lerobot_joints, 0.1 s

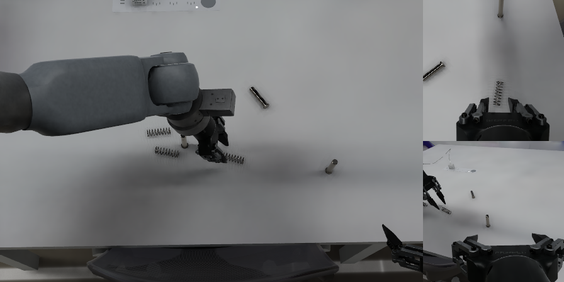R joints -140 53 70 135 41 -21 -14, 293 -341 169, 76 21 -61, 27 -96 1, 102. L joints -21 -70 96 -79 -58 25 33, 467 -32 37, -4 -34 -94, -99 13 -1, 38. Camera 100 6 1011, 37 -1 -93, -2 -100 0
{"right_j1.pos": -139.7, "right_j2.pos": 53.2, "right_j3.pos": 69.8, "right_j4.pos": 135.3, "right_j5.pos": 40.8, "right_j6.pos": -21.2, "right_j7.pos": -13.7, "right_grip.pos": 100, "left_j1.pos": -21.0, "left_j2.pos": -70.2, "left_j3.pos": 95.7, "left_j4.pos": -79.0, "left_j5.pos": -57.8, "left_j6.pos": 25.3, "left_j7.pos": 33.1, "left_grip.pos": 37}

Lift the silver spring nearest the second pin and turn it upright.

{"right_j1.pos": -139.7, "right_j2.pos": 53.2, "right_j3.pos": 69.8, "right_j4.pos": 135.3, "right_j5.pos": 40.8, "right_j6.pos": -21.2, "right_j7.pos": -13.7, "right_grip.pos": 100, "left_j1.pos": -20.1, "left_j2.pos": -70.8, "left_j3.pos": 95.8, "left_j4.pos": -77.7, "left_j5.pos": -58.0, "left_j6.pos": 25.0, "left_j7.pos": 33.2, "left_grip.pos": 36}
